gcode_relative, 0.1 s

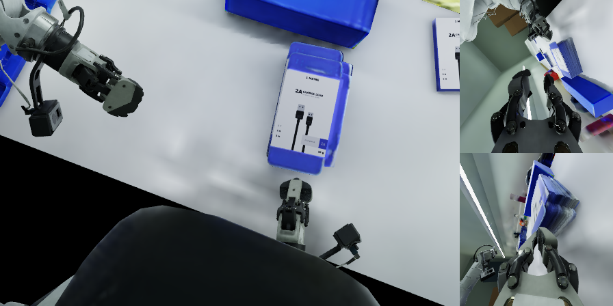R 312 -82 87, 97 22 -10, -2 -32 -95, 0. L 325 213 249, -18 -93 -33, 47 22 -86, 25. Camera 185 0 1037, 14 5 -99, 35 -94 0

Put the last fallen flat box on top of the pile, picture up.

T1 G91 G1 X-0.1 Y-0.6 Z0.3 A-3.7 B-0.4 C1.4 S0.0
T2 G91 G1 X0.0 Y0.0 Z0.0 A0.0 B0.0 C0.0 S25.5
